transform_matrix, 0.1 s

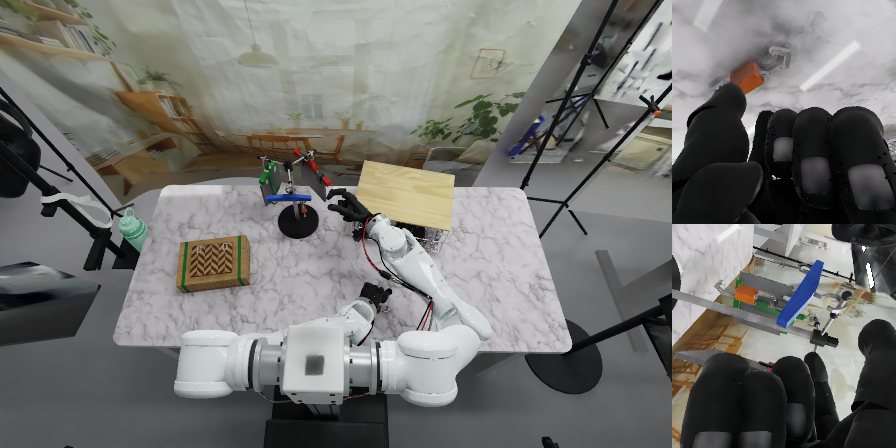R 528 -9 318, 1 93 36, -93 -12 34, 40, tips -6 -119 195, 15 -159 195, 11 -119 113, 15 -111 103, 21 -115 96. L 295 -180 41, -5 -22 -97, 98 -21 0, 23, tips -26 140 199, -19 161 199, -11 118 119, -7 115 105, 2 117 92. Camera -141 -50 1289, 52 2 -85, 2 -100 -1
right matrix: -0.360 -0.933 0.011 0.528 0.339 -0.120 0.933 -0.009 -0.869 0.340 0.359 0.318; gripper: 0.040; thumb: -0.006 -0.119 0.195; index: 0.015 -0.159 0.195; middle: 0.011 -0.119 0.113; ring: 0.015 -0.111 0.103; little: 0.021 -0.115 0.096
left matrix: 0.204 0.978 -0.050 0.295 0.952 -0.210 -0.224 -0.180 -0.229 -0.002 -0.973 0.041; gripper: 0.023; thumb: -0.026 0.140 0.199; index: -0.019 0.161 0.199; middle: -0.011 0.118 0.119; ring: -0.007 0.115 0.105; little: 0.002 0.117 0.092

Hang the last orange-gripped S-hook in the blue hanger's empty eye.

right matrix: -0.363 -0.932 0.011 0.528 0.339 -0.121 0.933 -0.008 -0.868 0.342 0.360 0.318; index: 0.014 -0.159 0.195
left matrix: 0.203 0.978 -0.056 0.294 0.952 -0.211 -0.222 -0.180 -0.229 -0.008 -0.973 0.026; gripper: 0.021
